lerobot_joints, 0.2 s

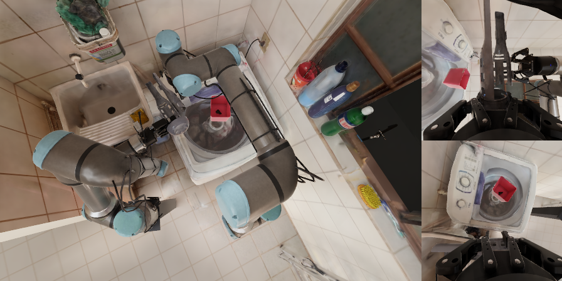R joints 111 -72 71 -88 -90 -99, 527 50 201, -3 -1 -100, -86 -51 3, 38. L joints 65 -64 144 -260 -126 -270, 418 82 156, 49 -87 -1, 0 0 100, 65. Camera 102 -8 993, 24 -7 -97, -10 -99 5
{"right_j1.pos": 111.4, "right_j2.pos": -71.7, "right_j3.pos": 71.5, "right_j4.pos": -88.1, "right_j5.pos": -90.0, "right_j6.pos": -99.2, "right_grip.pos": 43, "left_j1.pos": 64.9, "left_j2.pos": -63.6, "left_j3.pos": 144.3, "left_j4.pos": -260.4, "left_j5.pos": -125.7, "left_j6.pos": -269.6, "left_grip.pos": 74}

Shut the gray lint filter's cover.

{"right_j1.pos": 114.5, "right_j2.pos": -70.9, "right_j3.pos": 68.7, "right_j4.pos": -86.0, "right_j5.pos": -89.8, "right_j6.pos": -96.0, "right_grip.pos": 42, "left_j1.pos": 64.9, "left_j2.pos": -63.6, "left_j3.pos": 144.3, "left_j4.pos": -260.4, "left_j5.pos": -125.7, "left_j6.pos": -269.6, "left_grip.pos": 27}
